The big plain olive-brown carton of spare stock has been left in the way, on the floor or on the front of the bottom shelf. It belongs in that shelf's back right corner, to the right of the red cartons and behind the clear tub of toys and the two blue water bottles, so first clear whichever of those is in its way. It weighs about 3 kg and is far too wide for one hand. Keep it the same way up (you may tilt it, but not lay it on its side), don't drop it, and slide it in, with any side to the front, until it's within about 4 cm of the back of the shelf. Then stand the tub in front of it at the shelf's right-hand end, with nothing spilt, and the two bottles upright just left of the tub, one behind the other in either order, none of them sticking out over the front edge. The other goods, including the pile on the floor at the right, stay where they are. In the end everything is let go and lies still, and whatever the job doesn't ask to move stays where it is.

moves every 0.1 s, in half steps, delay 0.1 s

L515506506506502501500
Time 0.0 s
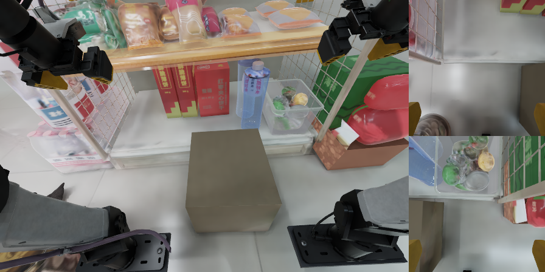C545 R576544348498589546600501503094 L429542342500588547600498504094

L533510511512504501500
L564522519524510502500
L588526521536512502500
L606536521540512498500
L612544522541512496500
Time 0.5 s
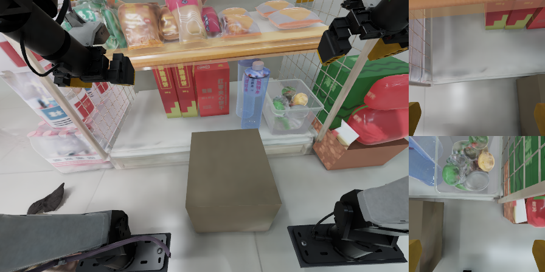C545 R576544348498589546600501503094 L439545348503581559600501494094

L612552524539508494500
L610556526537506494500
L606554523533504493500
L604554521533504493500
L603552519531502495500
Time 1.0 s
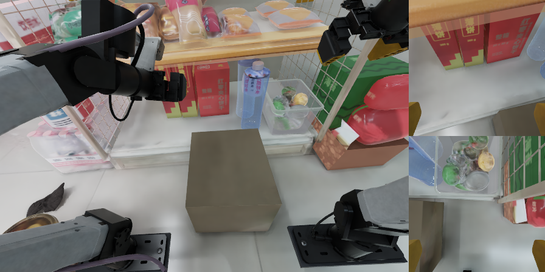C545 R576544348498589546600501503094 L468554355518556581597502477094

L603560519526500497500
L603564517522500498500
L601564515522498498500
L601562513523498496500
L601564511522498498500
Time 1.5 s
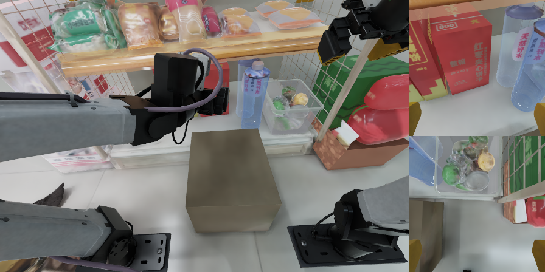C545 R576544348498589546600501503094 L498563361530530591595502468094

L602566509520496498500
L604566509522496498500
L597558510522496498500
L595544514523494496500
L575520512521494494500
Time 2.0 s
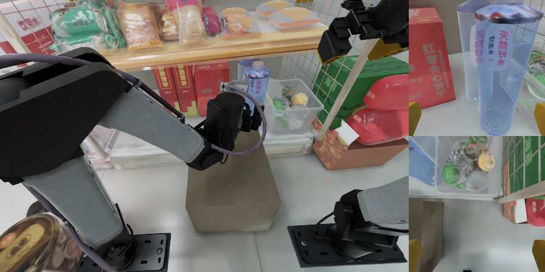C545 R576544348498589546600501503094 L522577362534511593594500466094

L555512510517496496500
L527502507510496499500
L515496506506496501500
L510490503
L510488501
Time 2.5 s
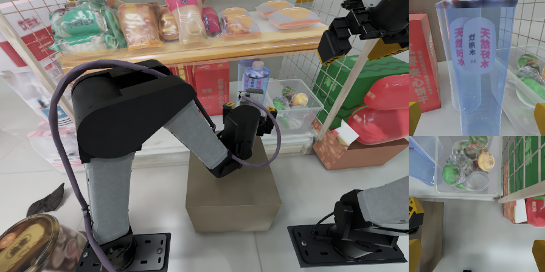C545 R576544348498589546600501503094 L530580364532504595595501468094

L510490501
L510492501
L508494501
L506498501
hold
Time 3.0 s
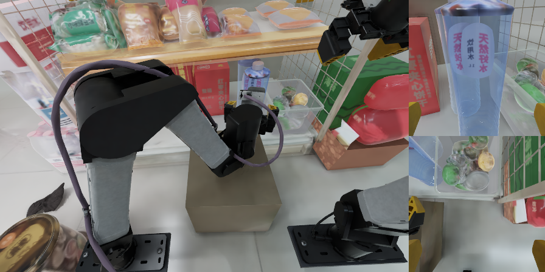C545 R576544348498589546600501503094 L531579364532502595595501468094

hold
hold
hold
L505500515
L509500531
L516502558
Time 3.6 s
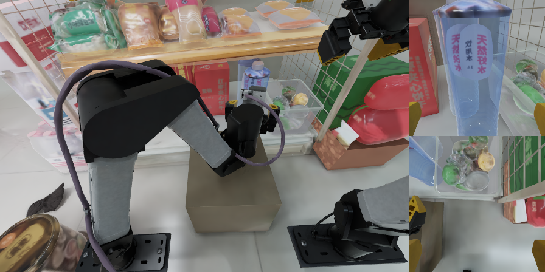C545 R576544348498589546600501503094 L532578365532501595595500468094

L518506580
L517508592
L519506586
L519504568
L514504556
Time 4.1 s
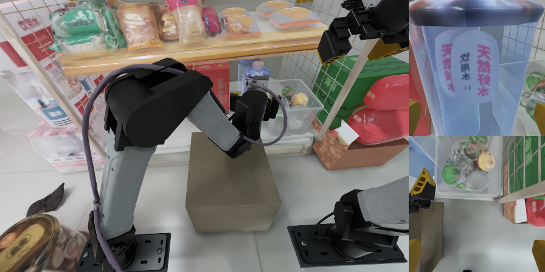C545 R576544348498589546600501503094 L537579380530501595595500470094

L506504535
L500506520
L497508512
L495508510
L495508510
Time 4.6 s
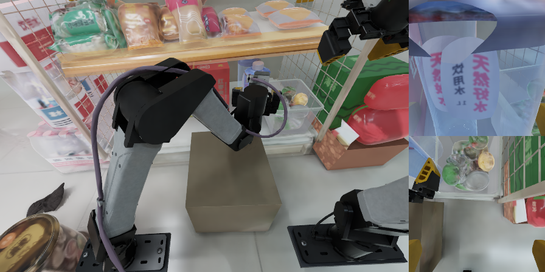C545 R576544348498589546600501503094 L539578384531501595595500469094

L495506510
L497504506
hold
hold
hold
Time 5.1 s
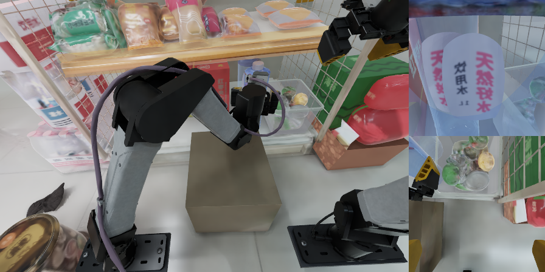C545 R576544348498589546600501503094 L539579385532502595595501468094

R500500500500500500460 L498502500500500500466
R500500500500500500460 L498500500500500500466
R500500500500500500460 L500502500500500500484
R500500500500500500470 L500502498500500500485
R500500500500500500482 L500502498500500500485
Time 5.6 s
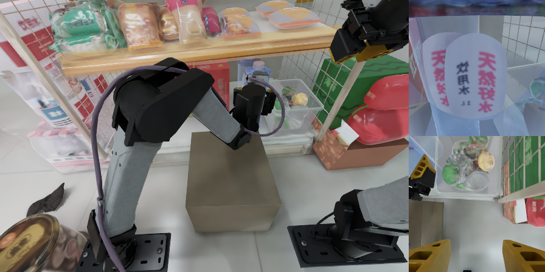C545 R576544348498589546600501503043 L538579385532502595595500468076

L500502498500500500485
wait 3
L502468500505500492490
L502436502512500485490
L500394496516500480490
L497352490523500474490
L479352488521498474490
L461352486521496474490
L423356486523492474490
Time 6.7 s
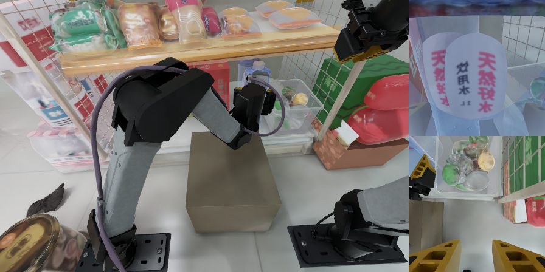C545 R576544348498589546600501503025 L538579385532502595595501468076

L390362493523488474490
L351366501523482476490
L326368506525476476490
L317370503527474477490
L321372499528476479490
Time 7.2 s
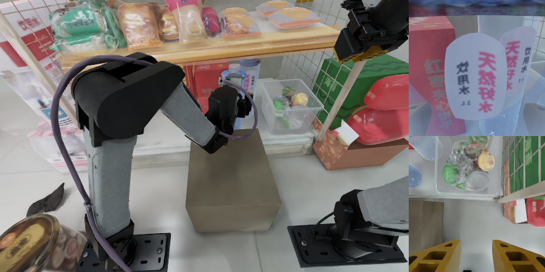C545 R576544348498589546600501503025 L515579384525504597597501475076

L330374494530480481490
L336374493532484483490
L340374491532486485490
L342374492534488485490
L344374490537488488490
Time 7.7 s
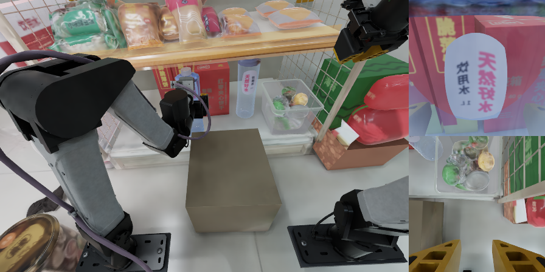C545 R576544348498589546600501503025 L478579385509506599600501491076

L348374490539490492490
L354372489539490494490
L358372489538492498490
R492510501502500498500 L371370501540494500490
R483522504506500499500 L382366514540496504490
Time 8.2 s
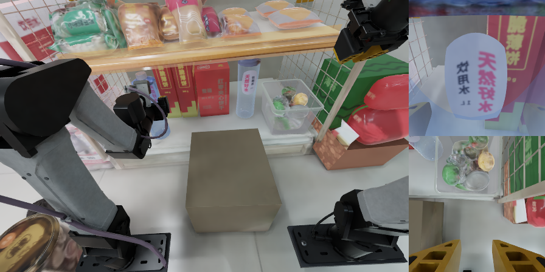C545 R576545348497589546600501504025 L441579386494506600600500506076

R465542508515502495500 L410364537540498506490
R453548505521504494500 L431358563542502506490
R444562500523506492500 L460356594544504507490
R443572504525510493500 L476358610542504506490
R443580506525512491500 L492356620542504506490
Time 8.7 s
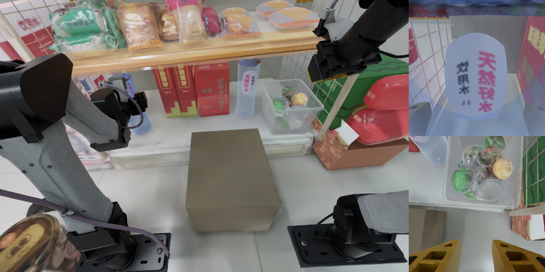C545 R566558351498584555600497508025 L422578395488506599599499512076

R445584506525516491500 L495348622542502506490
R451578507525516491500 L497336622544500507490
R459572508525518491500 L499326623546498507490
R475548505521518492500 L504324615546498507490
R488530503519518494500 L505320609546498507490
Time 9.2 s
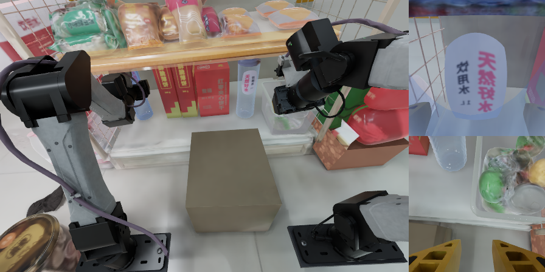C545 R551578353502574567599490508025 L419579420489506599599499511076

R501508506515516495500 L503320587546496505490
R506500505508512497500 L501318566548496505490
R508494505506508499500 L502334538546496505490
R504492504506506501500 L504344523544496505490
R502494504504504500500 L505386515534496504490
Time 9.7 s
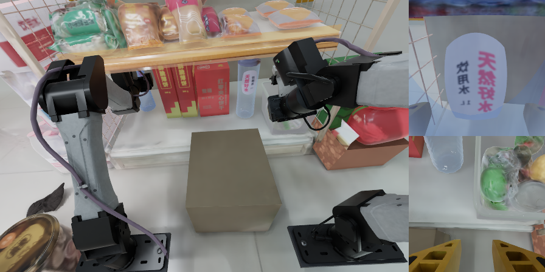C545 R550581353507570571599487502025 L419580435489505599599499511076

R502494504504504500500 L507430513522496502490
R502494502 L507468509510498501490
R502496502 L507506507500498500490
L507504507
L507500507
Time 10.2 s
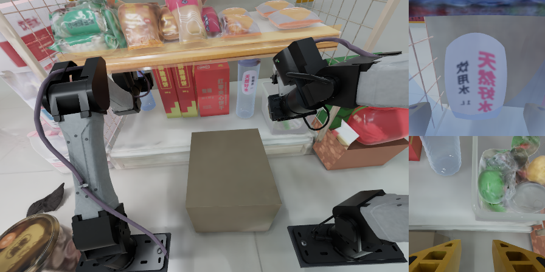C545 R550580354509569571599487500025 L418580436488503599599500512076

L508500505
L508500505
L508500505
L508500505
L508500505
L508500503
L506500503
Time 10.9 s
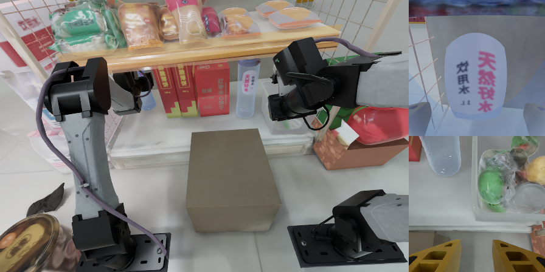C545 R550580354509569572599487500025 L418580437487502599599500513076

L504500500
L504500500
L504500500
L504500500
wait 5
R498504518 L504500500500500500519
R498510536 L504500500500500500519
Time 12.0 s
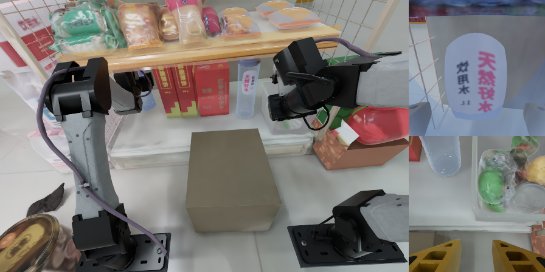C545 R550580354509569572599487500025 L418580437486502599599500514076

R497524564 L502500500500500500513
R501532585 L492494499
R501526591 L490492499
R497514590 L490492499
R496512578 L494492483
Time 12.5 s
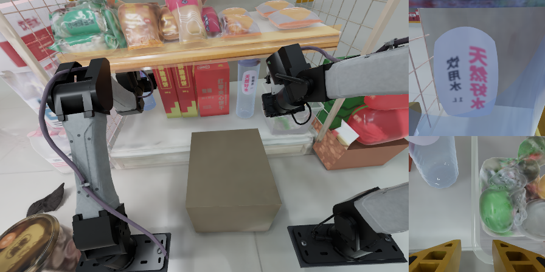C545 R550587367510569571599487498025 L420581437487503599599500513094

R497514566 L497492468
R499518550 L505492436
R500516542 L509486412
R499506530 L511460399
R498502522 L511446395508500501500
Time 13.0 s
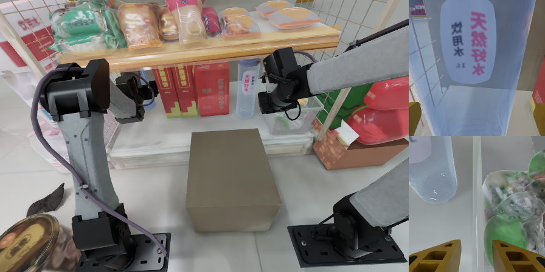C545 R551591376510569572599487499025 L421586428487506599599500513094

R496498518 L511452395508500501500
R496498518 L513464395
R496498516 L511476413
R496498516 L507478430
R499496512 L503476456
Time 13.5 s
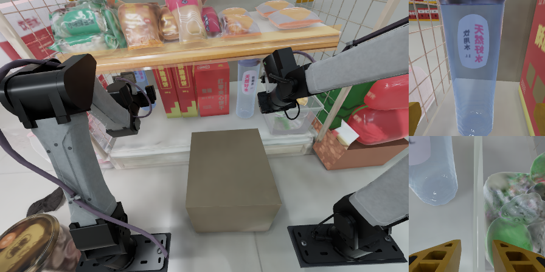C545 R550592377509569571599488500025 L424582409487504599599500513094

R499496508 L501476472
R499496506 L502476482
L502476484
L500476484
L500476484
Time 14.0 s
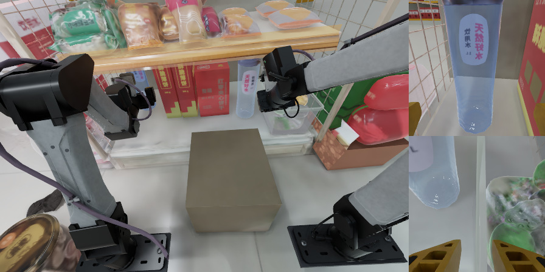C545 R550592379508569572599488501025 L424582407487504599599500513094

L499478488
L501488494
hold
hold
hold
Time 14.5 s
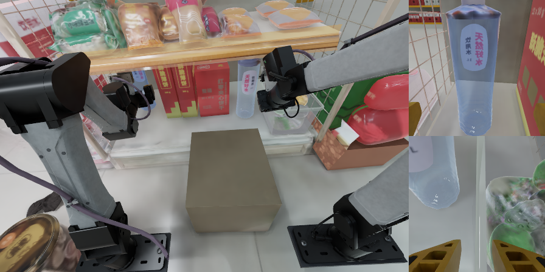C545 R550591379508569572599488501025 L424578405487502599599500513094

hold
hold
R500500500500502500475
R500500500500502500475
R500500498500502500494
hold
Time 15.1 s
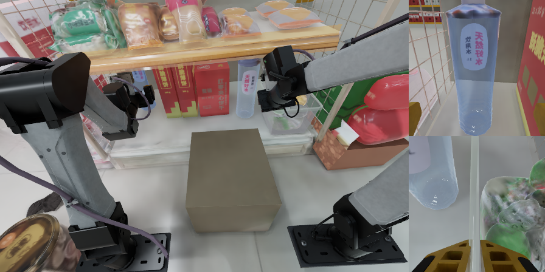C545 R550591379508569572599488500005 L424578405487502599599500513094

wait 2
R502490502504500498496
R503478508508502497496
R506456501511502495496
R509432495515504493496
R511430471515504493496
R509430449517504496496
R505430416519504496496
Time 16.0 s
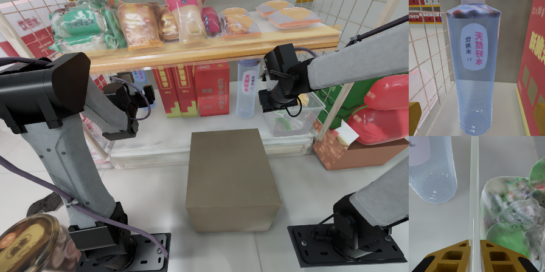C545 R551590375508571570599488501005 L424578405487502599599500513094

R506438388517504496496
R508444368517506496496
R510446364519510496496
R509442372521512496496
R512440381520516498496
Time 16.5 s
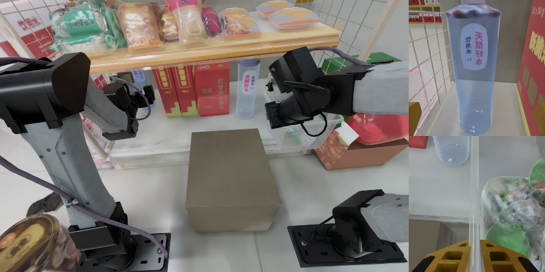C545 R547584348505572569599486506005 L424578405487502599599500513094

R514446401522520498496
R514450419522524500496
R522450442524530502496
R527440457528536505496
R546428479537546510496
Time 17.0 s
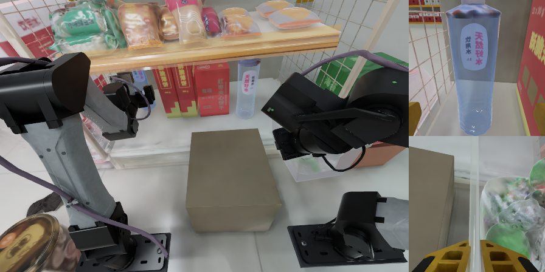C545 R546582323510576565598480508005 L424578405487502599599500513094

R561424496541554510496
R589434511542568506496
R604438521540576502496
R622448529534584498496 L504498480
R634452530529588493496 L510496461500502500500
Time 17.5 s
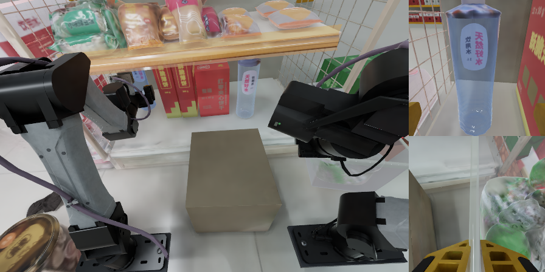C545 R559576319532572562594484470005 L424579404487502599599500513094

R643458517524588486496 L526488428500506500500
R645460501518584482496 L538480407502508500500
R641464475514582479496 L566480406502510500500
R638468452510580479496 L592488413502512500500
R634470434508578477496 L616498432502508500500
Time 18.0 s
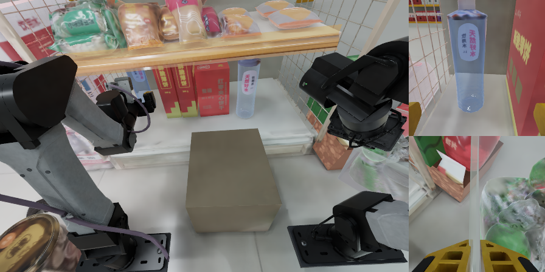C545 R585574317563570533557486419005 L432576388492503600600500508094

R631472423504576476496 L620504444500502500500
R625480423501572476496 L626506465
R621488420492568479496 L623504479500490500500
R614510411486560482496 L624504487500486500500
R607534403477554488496 L627506495500482500500
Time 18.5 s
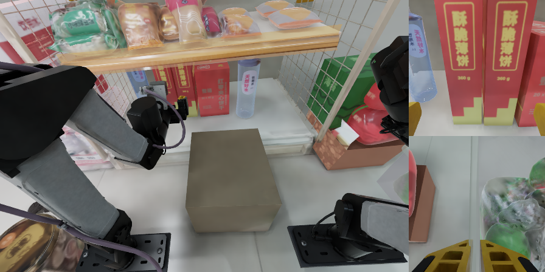C545 R610574305573568497501494400005 L465576377503502600600500497094

R589554397475542491496 L635508500498482500500
R575568395472534497496 L637512498498482502500
R566574402474528499496 L639512498498482500500
R563578412474524503496 L641514497498482500500
R554584421476520503496 L643516495498484502500
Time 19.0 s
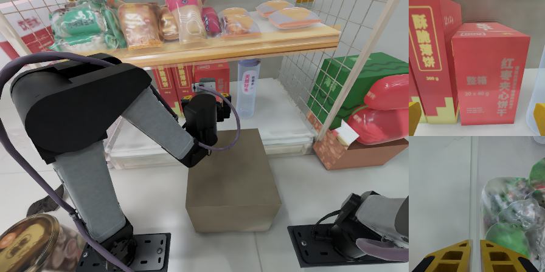C545 R630587289570566472467495406005 L499575375503501600600501497094

R546586426477518506496 L643516495498484500500
R527588438479512506496 L635518500498486500500
R513588451479508506496 L628518507500486500500
R502578464481504504496 L596522520500484498500
R497568470481504504496 L571528532498484500500
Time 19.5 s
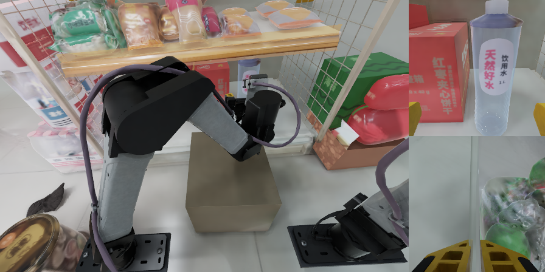C545 R640607282565567464458492409005 L530575374499501600600501501094

R493548471482504502496 L536532540498484502500
R491532471482504500496 L520532544498486500500
R489520469484504498496 L509530531498490500500
R491514469484504496496 L502528522498492500500
R487514472486504501496 L496526516498494500500
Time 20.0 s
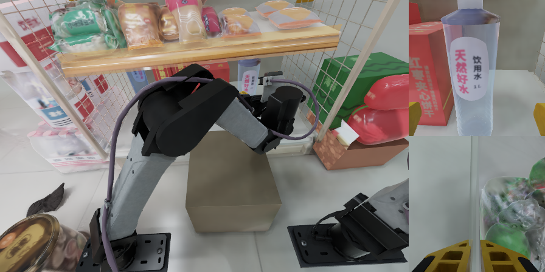C545 R640618282564568464459490409005 L538577379494501600600501506094

R482516478490502503496 L497526514
R480514482492502503496 L497526514
R482512484496502504496 L497526514
R486504482494502501496 L497522512
R488500481492504499496 L497514508
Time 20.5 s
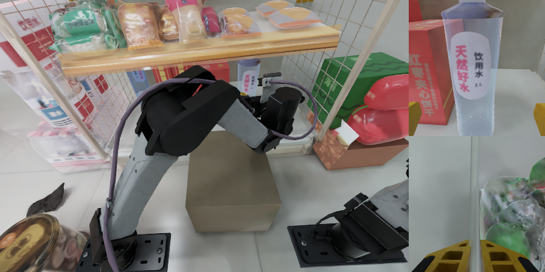C545 R639622282562570465461490409005 L538578380493501600600501507094

R488500481492504499496 L500504504
R488500481492504499496
R488500481492504499496
R488500481492504499496
R490500481494504499496
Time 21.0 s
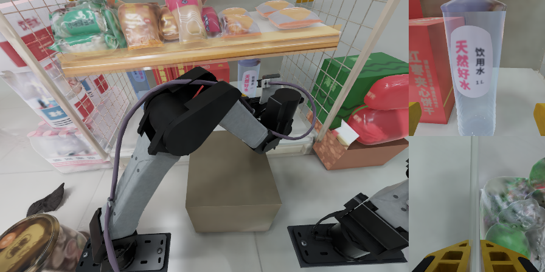C545 R638622282562570465461490409005 L538580381492501600600501508094

R492498485494504499496
R497496490
R497496492
R499496492
R501494494
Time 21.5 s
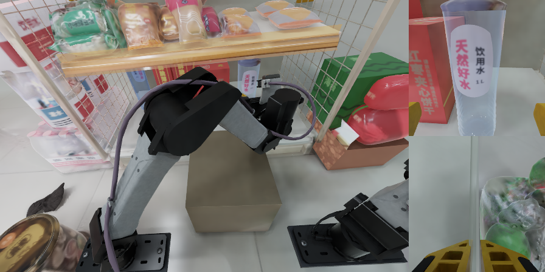C545 R637622280562570463460488409005 L538580381491502600600501509094

R502494496
R502494498
R502494500
R504494500
R504494500
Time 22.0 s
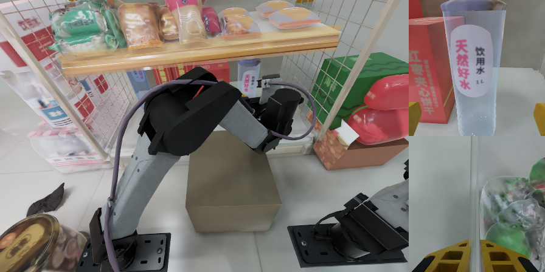C545 R637622279561570463459487410005 L538580381491502600600501509094

R504496500
R504496500
R504496500
R504496502
R504496502
R504498500
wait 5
R502498500500500500521 L498500518
R500498500500500500521 L494500536
R500502504502500500514 L489500571
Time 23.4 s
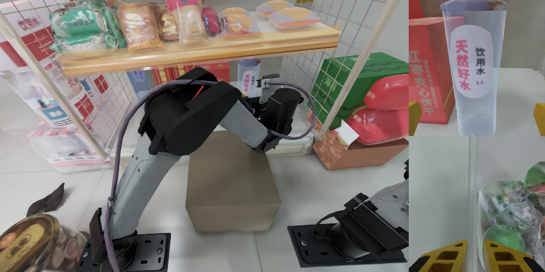C545 R637621278562567460459485410018 L537580383491501600600501509094

R497510512508498505500 L486498593
R497514514510496505500 L492498598
R497514514510496505500 L498498592500506500500
R494500515510496505500 L509498571500508500500
R494484515508498505500 L511498553502510500500
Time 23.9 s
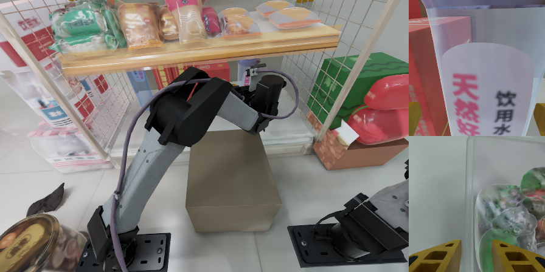C545 R637620278562567460459484410025 L533580402487502599599501513094

R496456518506498499500 L507498531502508500500
R503432524507500493500 L511500513500508502500
R499406530507500493500 L514498503500506502500
R494388534507500493500 L512498499
R494380534507502487500 L510498499
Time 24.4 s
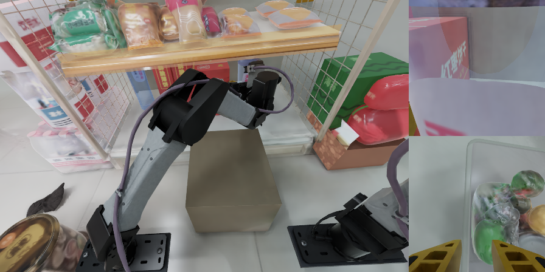C545 R634612280559571460461482410025 L533581407489502599599500511094

R496380534506504485500 L510500499
R496408524503506488500 L508500499
R500428518503506488500 L508500499
R501458510503506490500 L506500499
R501478506503504492500 L504500498
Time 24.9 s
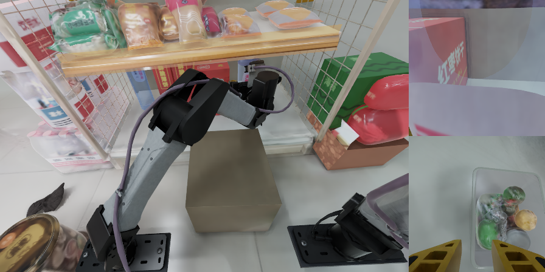C545 R632591285561570462461485409025 L533580407490501600600500510094

R500488502501502494500
R500490502
R500492502
R500492502
R500492500
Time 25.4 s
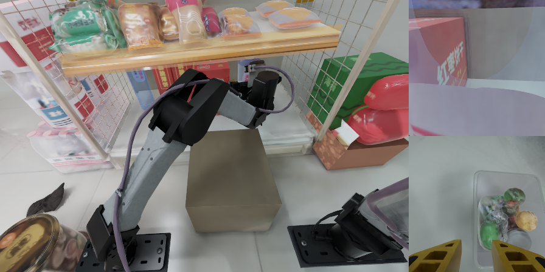C545 R633590286561569462460487410025 L534580407490501600600501510094

R500494500
R500496500
hold
hold
hold
